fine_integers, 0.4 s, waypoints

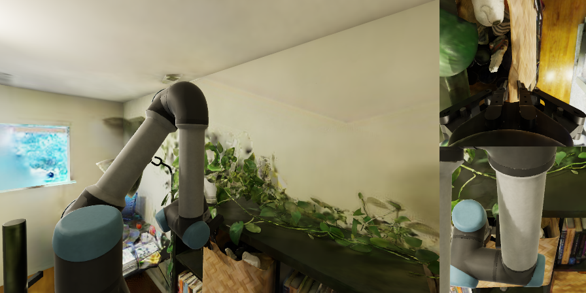R 449 88 -55, 40 0 -92, -92 1 -40, 16. Camera -78 -440 413, 73 69 -5, 69 -72 3
44925,8760,-5454,-19820,20080,-4155,1575

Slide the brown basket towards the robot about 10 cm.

42738,8661,-5169,-20090,20410,-3788,0
